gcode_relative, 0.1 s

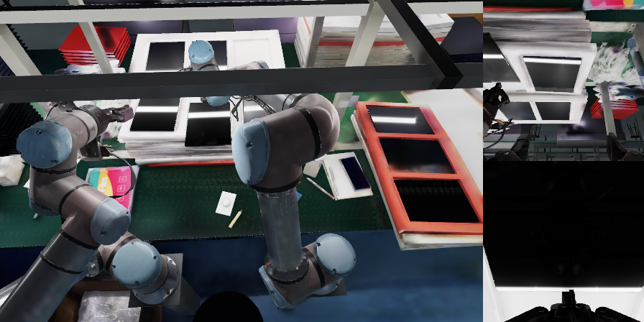R 654 87 186, 35 0 -94, 0 100 0, 0. L 370 336 423, 84 0 -54, 0 100 1, 87. Camera -189 2 972, 56 -3 -83, -5 -100 1

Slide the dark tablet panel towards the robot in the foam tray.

T1 G91 G1 X1.1 Y0.2 Z4.2
